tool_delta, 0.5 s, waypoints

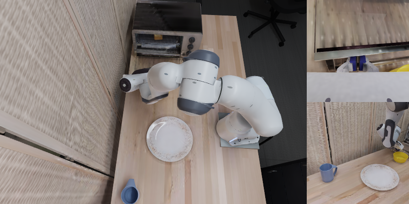R -54 1053 656, 29 75 60, 96 -21 -20, 2. Camera 1084, 0 91 42, 100 0 0

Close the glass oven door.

R496505502499498499501
